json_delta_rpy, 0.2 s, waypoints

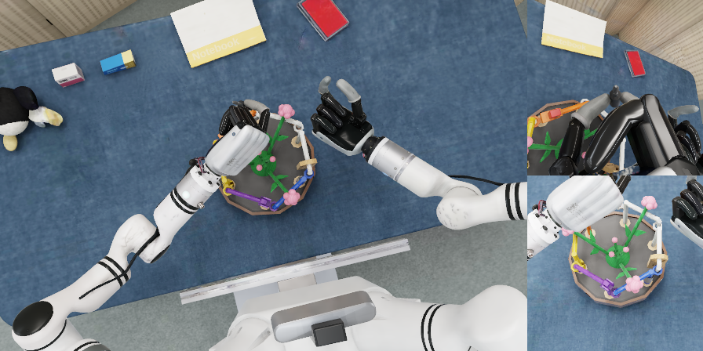R 430 -142 313, 83 -9 55, 52 47 -71, 22, tips -20 102 114, -37 122 138, -30 83 79, -44 83 63, -60 81 54. L 430 29 300, 69 -34 -63, 5 -85 52, 11, tips 15 101 115, 42 113 137, 32 81 77, 43 81 61, 56 86 48. Camera 225 42 1008, 10 -2 -99, -24 -97 0

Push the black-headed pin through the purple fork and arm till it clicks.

{"right": {"position": {"x": 2.3, "y": 0.5, "z": 1.6}, "rotation": {"roll": -4.4, "pitch": -3.1, "yaw": 0.2}, "grip": 0.28, "thumb": {"thumb_x": 0.1, "thumb_y": 0.1, "thumb_z": -0.2}, "index": {"index_x": 0.0, "index_y": -0.5, "index_z": -0.2}}, "left": {"position": {"x": -0.7, "y": -24.1, "z": 9.0}, "rotation": {"roll": 0.9, "pitch": -5.3, "yaw": -1.5}, "grip": 0.00, "thumb": {"thumb_x": 0.1, "thumb_y": -0.1, "thumb_z": 0.2}}}
